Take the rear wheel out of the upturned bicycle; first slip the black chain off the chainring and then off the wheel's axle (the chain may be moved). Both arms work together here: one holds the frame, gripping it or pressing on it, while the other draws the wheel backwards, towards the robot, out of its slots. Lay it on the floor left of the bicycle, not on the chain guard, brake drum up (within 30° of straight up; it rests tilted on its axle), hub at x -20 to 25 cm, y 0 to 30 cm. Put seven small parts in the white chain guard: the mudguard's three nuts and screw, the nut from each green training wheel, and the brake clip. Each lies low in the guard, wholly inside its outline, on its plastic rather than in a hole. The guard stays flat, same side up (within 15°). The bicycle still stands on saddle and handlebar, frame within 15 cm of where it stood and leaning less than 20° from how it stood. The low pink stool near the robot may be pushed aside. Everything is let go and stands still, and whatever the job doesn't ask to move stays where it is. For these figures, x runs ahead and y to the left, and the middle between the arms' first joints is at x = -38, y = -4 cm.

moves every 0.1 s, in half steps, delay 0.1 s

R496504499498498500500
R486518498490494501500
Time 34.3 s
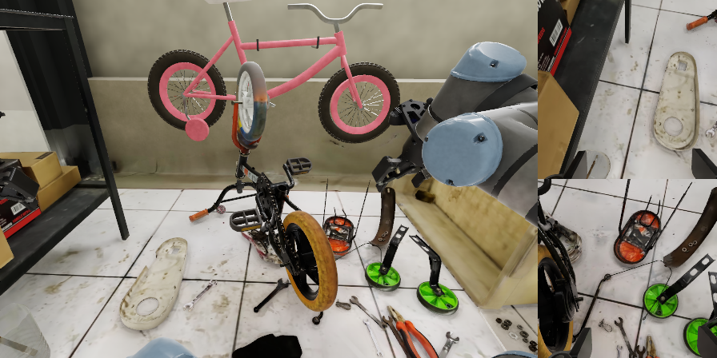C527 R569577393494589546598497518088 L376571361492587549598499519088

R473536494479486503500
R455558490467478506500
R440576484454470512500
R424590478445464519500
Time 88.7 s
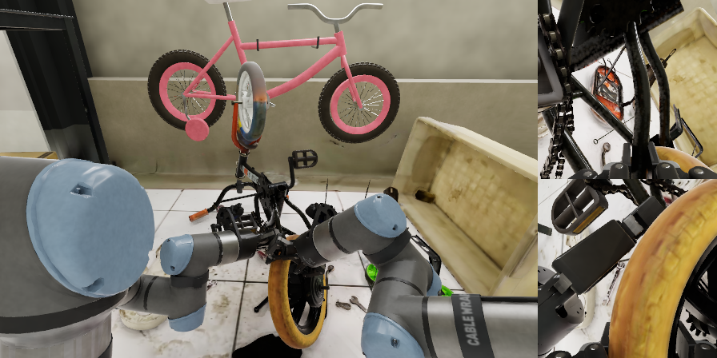C527 R500622378445574538579561496054 L506624407573535559561428466017

L502498498
L502498498
L502498498
L502498498
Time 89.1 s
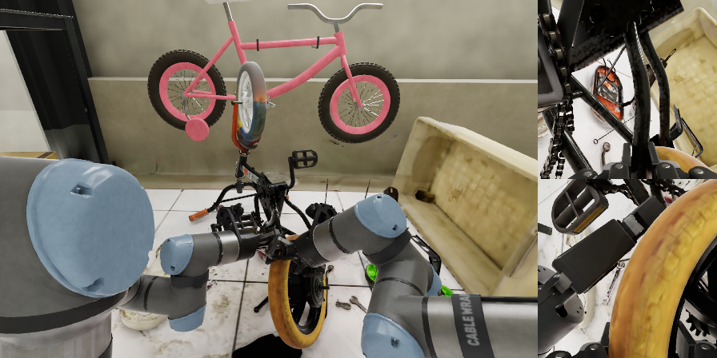C527 R500622378444574538579561496054 L506624407573535559561428466017

L502498498
L502498498
L502498498
L502498498
L502498498
L502498498
L502498498
L502498498
R497494494 L502498498
R494490485 L502498498
R491486477 L502498498
R490482472 L502498498
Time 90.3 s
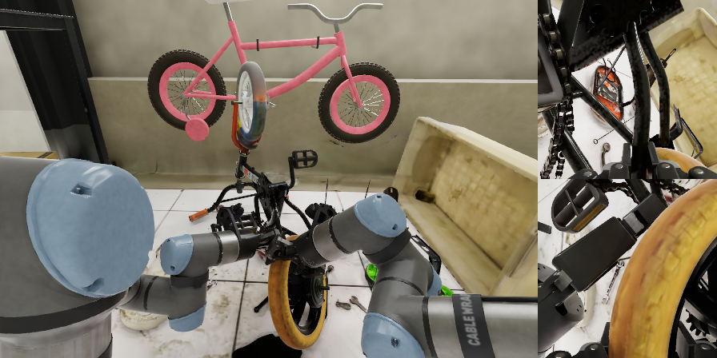C527 R500622378445574538579561496054 L506624407573535559561428466017

R490480470 L502498498
R490480468 L502498498
R492476467 L502498498
R495474465 L502498498
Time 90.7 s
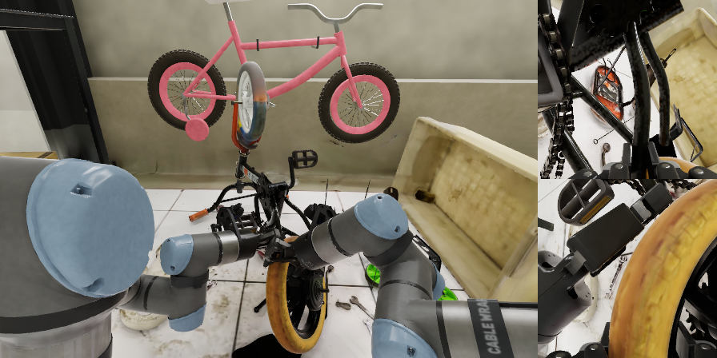C527 R499620374445574538579561496054 L506624407573535559561428466017

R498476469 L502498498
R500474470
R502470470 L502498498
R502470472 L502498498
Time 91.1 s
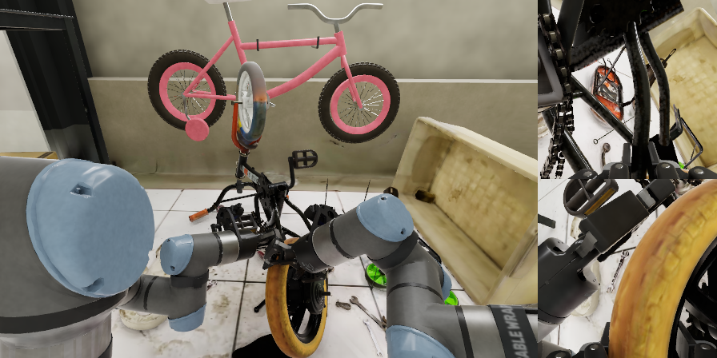C527 R499618370445574538579561496054 L506624407573535559561428466017

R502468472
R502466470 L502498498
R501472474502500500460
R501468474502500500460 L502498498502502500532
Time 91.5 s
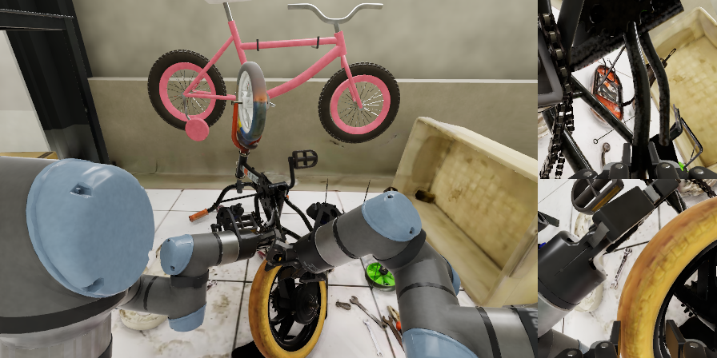C527 R499615367444574538579561496039 L506624407573535559561428466017

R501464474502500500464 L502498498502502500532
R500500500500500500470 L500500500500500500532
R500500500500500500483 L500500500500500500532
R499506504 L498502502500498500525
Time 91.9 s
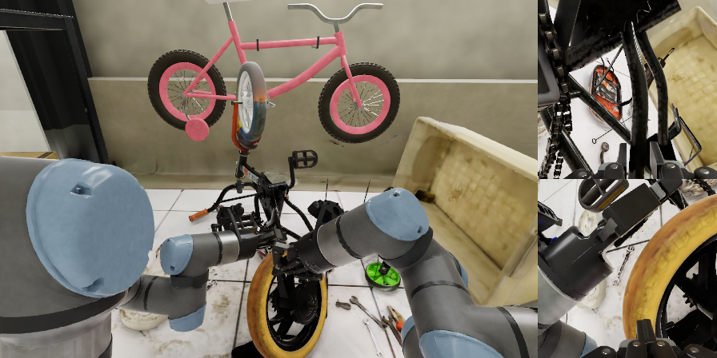C527 R499612364444574538579561497001 L507623406573534559561428466031

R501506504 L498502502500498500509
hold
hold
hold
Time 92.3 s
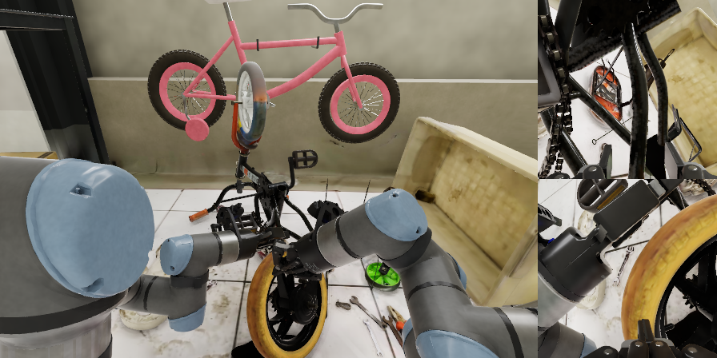C527 R499612365444574538579561497000 L506623407573534559561428466049

hold
R498504500502502500519 L491498495
R496508499506504501519 L483492488
R494510499508504501519 L476486481
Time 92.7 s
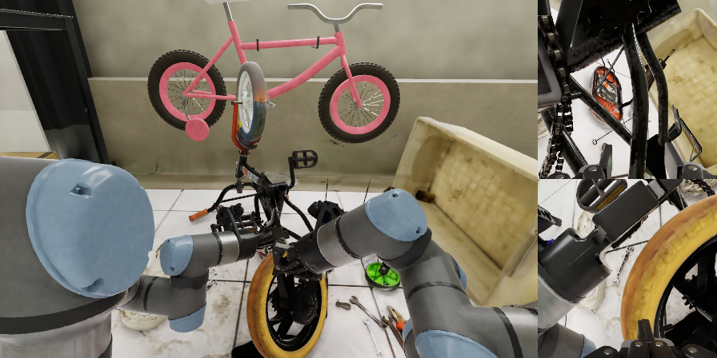C527 R499613365445574539579561496000 L506623406573534559561428466048

R492510499510506501519 L471478476
R492512501510506501500 L469476474
R492510501510506501500 L471478474
R492512501510506501530 L475474474
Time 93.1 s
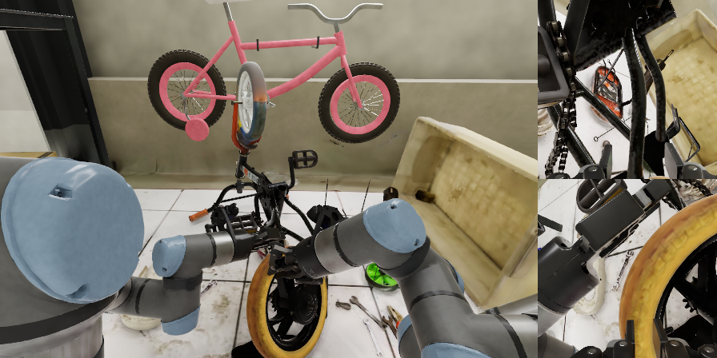C527 R498614365445572542579561497019 L503621404573534559561428466048

R492512501510506501530 L477472473
R492512501510506501530 L479468473
R490514501510506501529 L480464471
R490514501512506502515 L482464471
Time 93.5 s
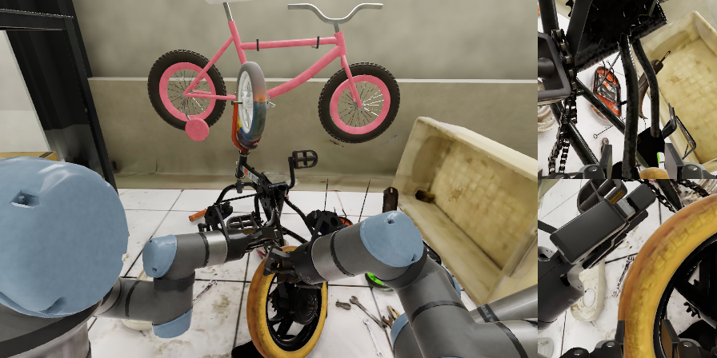C527 R498616365446570547579562497042 L500618401573534559561428466048

R492514501510506501500 L481464473
R492512499510506501500 L483468476
R494512499510506501500 L485470476
R494510499508506501500 L487472478
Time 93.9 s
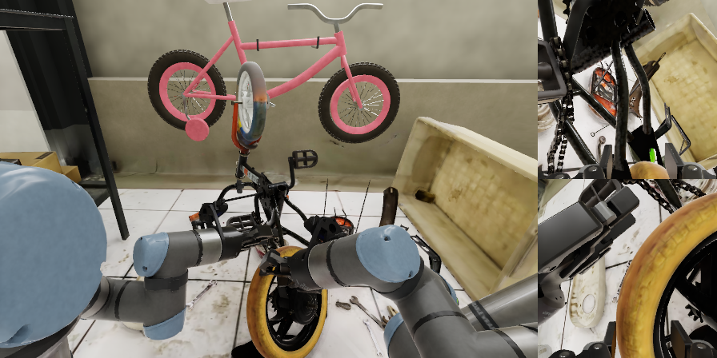C527 R497618366447568551578562498050 L498614397573534559561428466048

R494508499508504501500 L489476480
R494508499506504501517 L490478483
R494506499506504501517 L490480485
R496506499506504501517 L490480487
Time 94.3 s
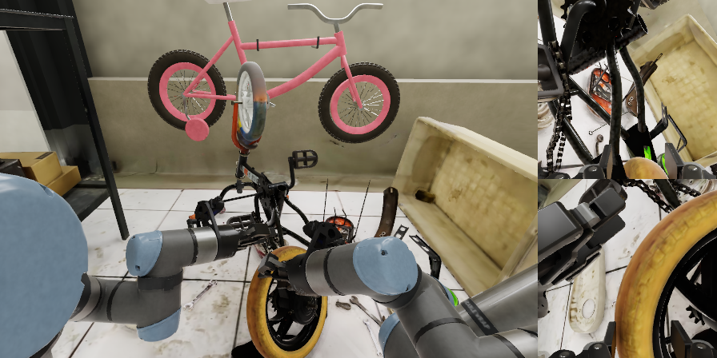C527 R496619366448566554578562498050 L497611395573534559561428466048

R496506499506504501516 L491482489
R496504499 L491484489
R496504499 L493486489
R496504499 L493486491
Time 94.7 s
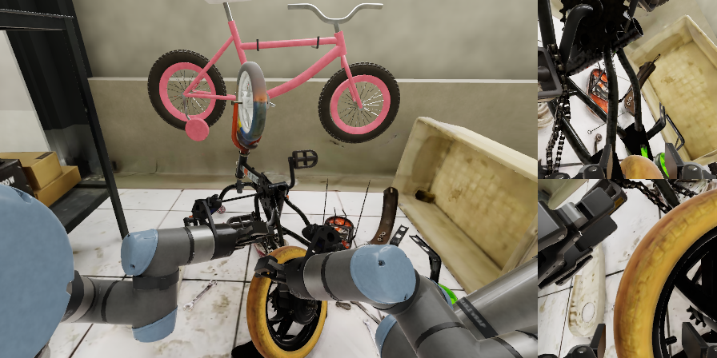C527 R495620366449565557578563499066 L496609393573534559561428466048

R498504500502502500500 L495488491
R498504500 L495488491
R496502499504502501500 L495490493
R498502500 L495490493
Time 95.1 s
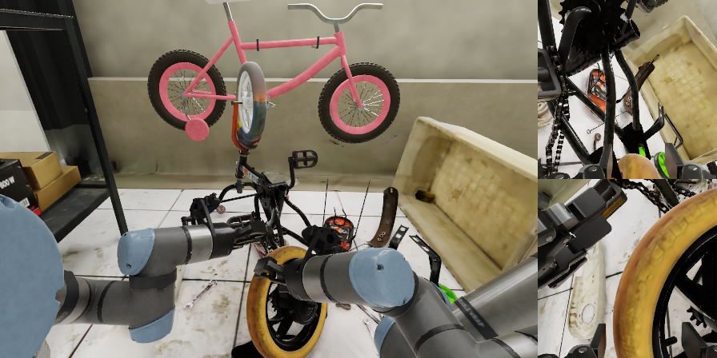C527 R495620366449564558578563499066 L495608392573534559561428466048

R498502500 L497492494
R498502500 L497492494
L497492496
L497492496
